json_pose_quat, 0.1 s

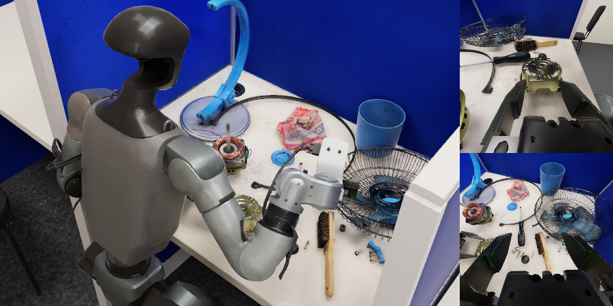R 236 -265 188, 71 37 -61, 42 -91 -6, 82. L 151 -65 52, 23 -92 -30, -97 -25 0, 55. Camera -477 -667 992, 54 50 -67, 68 -73 0
{"right": {"position": [0.236, -0.265, 0.188], "rotation": [0.121, -0.878, -0.181, -0.427], "gripper": 0.082}, "left": {"position": [0.151, -0.065, 0.052], "rotation": [0.363, 0.637, -0.496, 0.465], "gripper": 0.055}}

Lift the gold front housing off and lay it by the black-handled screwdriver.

{"left": {"position": [0.145, -0.069, 0.041], "rotation": [0.365, 0.635, -0.500, 0.462], "gripper": 0.013}}
